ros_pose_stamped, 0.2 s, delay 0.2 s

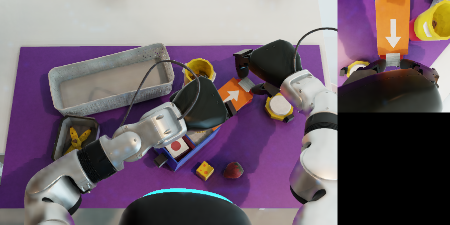R 406 -115 66, -4 33 -94, 68 70 22, 24, tips -30 67 135, -29 99 126, -56 41 57. L 300 -19 102, 19 4 -98, 41 -91 4, 45, tips 5 56 133, 6 110 136, 44 42 57. Camera 13 6 855, 37 4 -93, 8 -100 -1
right_pose: {position: {x: 0.4060, y: -0.1147, z: 0.0661}, orientation: {x: -0.356, y: -0.919, z: -0.151, w: 0.079}}
right_gripper: {position: 0.0243}
right_thumb: {thumb_x: -0.0303, thumb_y: 0.0675, thumb_z: 0.1347}
right_index: {index_x: -0.0288, index_y: 0.0989, index_z: 0.1265}
right_middle: {middle_x: -0.0564, middle_y: 0.0405, middle_z: 0.0568}
left_pose: {position: {x: 0.2995, y: -0.0191, z: 0.1019}, orientation: {x: 0.972, y: 0.212, z: 0.097, w: 0.000}}
left_gripper: {position: 0.0452}
left_thumb: {thumb_x: 0.0051, thumb_y: 0.0563, thumb_z: 0.1330}
left_index: {index_x: 0.0065, index_y: 0.1102, index_z: 0.1363}
left_middle: {middle_x: 0.0435, middle_y: 0.0423, middle_z: 0.0572}

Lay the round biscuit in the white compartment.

right_pose: {position: {x: 0.4059, y: -0.1145, z: 0.0663}, orientation: {x: -0.355, y: -0.919, z: -0.152, w: 0.079}}
right_gripper: {position: 0.0000}
right_thumb: {thumb_x: -0.0302, thumb_y: 0.0680, thumb_z: 0.1346}
right_index: {index_x: -0.0289, index_y: 0.0992, index_z: 0.1265}
left_pose: {position: {x: 0.2985, y: -0.0197, z: 0.0844}, orientation: {x: 0.973, y: 0.208, z: 0.096, w: -0.005}}
left_gripper: {position: 0.0000}
left_index: {index_x: 0.0065, index_y: 0.1103, index_z: 0.1363}
left_middle: {middle_x: 0.0435, middle_y: 0.0423, middle_z: 0.0571}
